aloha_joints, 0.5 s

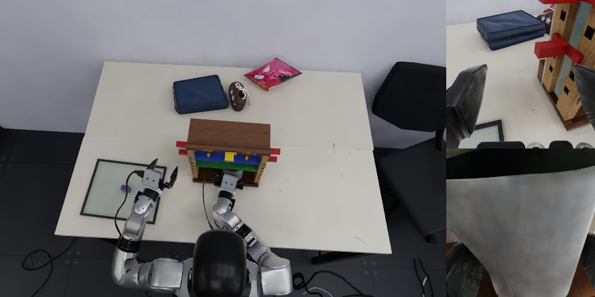R joints -35 5 37 17 17 4 -60, 373 -37 62, 96 -26 -13, -26 -97 2, 74. L joints -8 50 16 -28 -52 32 -3, 342 195 161, 94 -30 -13, -31 -95 0, 71. Camera -18 10 1096, 42 -1 -91, 3 -100 2
[-0.144, 0.865, 0.276, -0.496, -0.916, 0.561, -0.047, 0.85, -0.615, 0.082, 0.649, 0.290, 0.290, 0.071, -1.047, 0.89]

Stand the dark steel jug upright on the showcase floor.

[-0.144, 0.865, 0.276, -0.496, -0.916, 0.561, -0.047, 0.85, -0.656, 0.095, 0.616, 0.373, 0.302, 0.026, -1.023, 0.40]
